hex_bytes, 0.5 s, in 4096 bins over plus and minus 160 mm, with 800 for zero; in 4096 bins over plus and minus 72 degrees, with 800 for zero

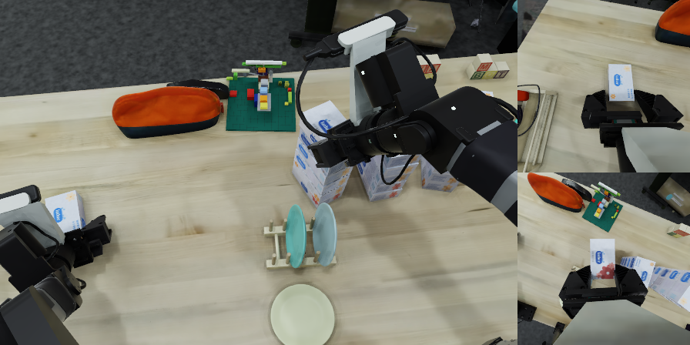R 131 575 384, -28 84 47, 86 0 51, 55. L -371 749 292, -26 66 71, 94 0 34, 80. Camera 768, 0 87 49, 100 0 0

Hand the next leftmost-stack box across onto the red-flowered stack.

7FB7F97F78038017FD8C37FD7F97FB800800800239
